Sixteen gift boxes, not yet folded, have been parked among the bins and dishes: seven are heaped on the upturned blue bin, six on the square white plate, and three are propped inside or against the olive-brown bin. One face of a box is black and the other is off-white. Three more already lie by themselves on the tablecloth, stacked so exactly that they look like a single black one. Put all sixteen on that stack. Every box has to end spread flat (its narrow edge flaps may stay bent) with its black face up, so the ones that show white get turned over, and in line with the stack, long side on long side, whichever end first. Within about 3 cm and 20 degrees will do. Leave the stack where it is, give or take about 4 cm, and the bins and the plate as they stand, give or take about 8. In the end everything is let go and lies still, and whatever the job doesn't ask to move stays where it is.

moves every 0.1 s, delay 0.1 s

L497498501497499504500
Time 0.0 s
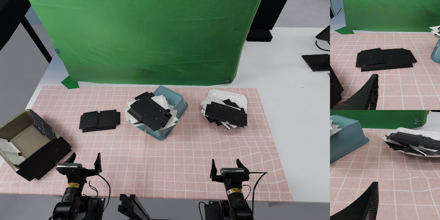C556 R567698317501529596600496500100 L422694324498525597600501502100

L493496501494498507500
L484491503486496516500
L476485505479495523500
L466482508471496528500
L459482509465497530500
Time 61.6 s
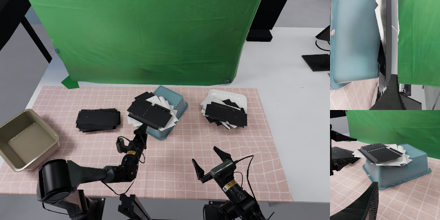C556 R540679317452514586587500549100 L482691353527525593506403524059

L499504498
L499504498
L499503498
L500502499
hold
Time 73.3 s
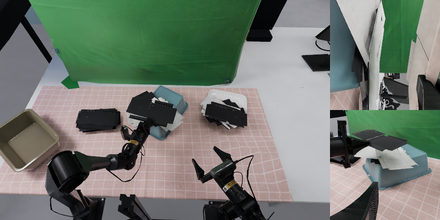C556 R540679317452514586587500549100 L487687364541513590503401513000

hold
hold
L501499498
L500499499
hold
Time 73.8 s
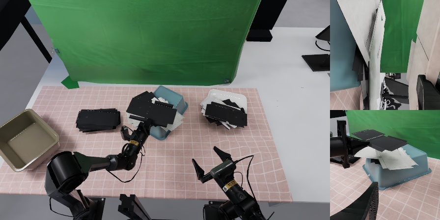C556 R540679317452514586587500549100 L488688364541514590504401513000

hold
hold
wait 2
L493499500
L487499500
L470500501500498500500
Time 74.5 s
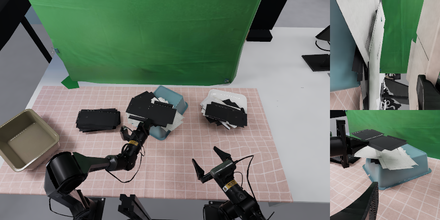C556 R540679317452514586587500549100 L486687364540514591504401513000

L456500503499496500500
L443499503499494500500
L437499503499493500500
L434501503498491500500
L434502503498490500500
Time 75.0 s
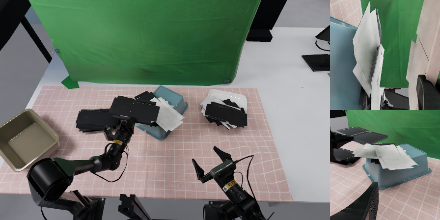C556 R540679317452514586587500549100 L462686366530514594503401514000

L435505504497489500500
L435508506497488500500
L435511507496487501500
L436513508495486501500
L442521511492488501500
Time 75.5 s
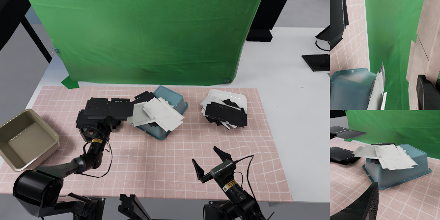C556 R540679317452514586587500549100 L433689369510518598501402518000

L448529514489490500500
L461539519487494499500
L471542523486497498500
L481535520489499498500
L487527515492500499500
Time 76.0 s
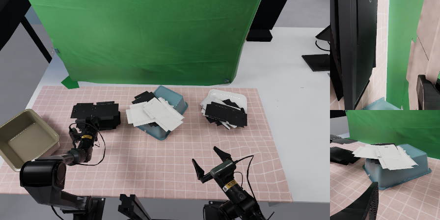C556 R540679317452514586587500549100 L417703376500534594499406534000

L493516509496500499500
L497508506
L498503504
L498501504
L498501503
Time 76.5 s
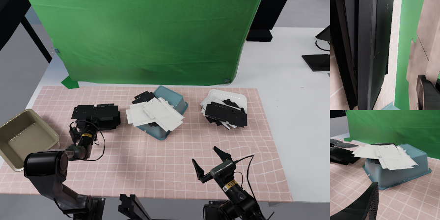C556 R540679317452514586587500549100 L416706377501537593499407537000

L498501503
L499501502
hold
hold
hold
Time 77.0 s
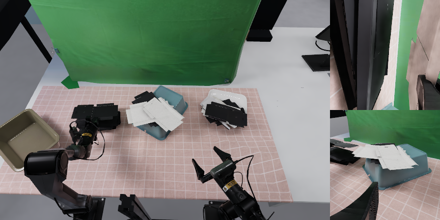C556 R540679317452514586587500549100 L415707378501537593498407537000

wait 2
L499503500
L498507500499500501500
L497513500498499501500
L496516500498499502500
L496514500498499503500
L496511500499499503500
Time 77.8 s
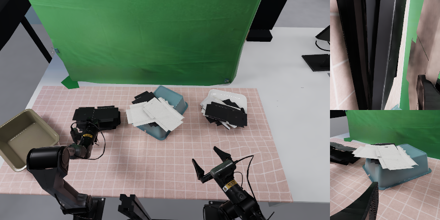C556 R540679317452514586587500549100 L415713378501542591499409542000

L496505500499499502530
L497500500498499502530
L497497498490498502520
L498496495481499503500
L499494483480499503500
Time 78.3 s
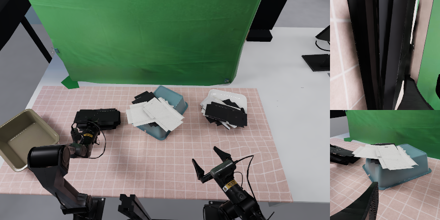C556 R540679317452514586587500549100 L414714378499548588500412548029

L502494471482500502500
L504492467489500501500
L504490467495500501500
L511493475499502500500
L517496483501504499500
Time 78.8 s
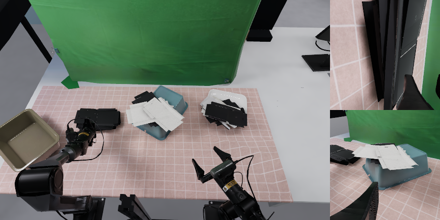C556 R540679317452514586587500549100 L413709368496561579503421561029

L534495487503508497505
L547492487506511496505
L559488486509514495507
L565485486511515494505
L567484485512516495507
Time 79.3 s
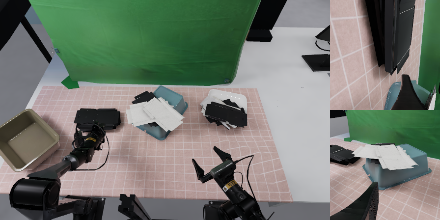C556 R540679317452514586587500549100 L433706363513555583508416554038

L567483485511516495500
L566483485511515496506
L565483485510514496500
L564484484509513497506
L564486485508512497505
